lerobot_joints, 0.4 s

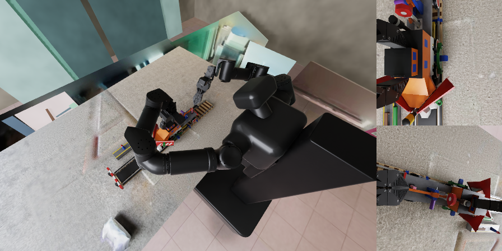R joints -52 -47 49 -124 -5 51 78, 421 -51 176, 0 50 -87, 97 22 13, 0. L joints 68 127 67 -106 -11 -36 -73, 423 206 169, 17 -1 -99, 1 100 -1, 60. Camera -38 468 996, 38 -36 -85, -70 -71 -1
{"right_j1.pos": -51.9, "right_j2.pos": -46.6, "right_j3.pos": 49.3, "right_j4.pos": -123.8, "right_j5.pos": -5.4, "right_j6.pos": 51.2, "right_j7.pos": 77.7, "right_grip.pos": 0, "left_j1.pos": 67.8, "left_j2.pos": 126.5, "left_j3.pos": 67.4, "left_j4.pos": -105.8, "left_j5.pos": -10.6, "left_j6.pos": -36.3, "left_j7.pos": -72.5, "left_grip.pos": 56}

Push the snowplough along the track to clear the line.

{"right_j1.pos": -54.2, "right_j2.pos": -38.6, "right_j3.pos": 52.6, "right_j4.pos": -122.7, "right_j5.pos": -1.0, "right_j6.pos": 57.3, "right_j7.pos": 78.1, "right_grip.pos": 0, "left_j1.pos": 66.7, "left_j2.pos": 121.0, "left_j3.pos": 66.6, "left_j4.pos": -103.7, "left_j5.pos": -13.0, "left_j6.pos": -43.5, "left_j7.pos": -71.3, "left_grip.pos": 54}
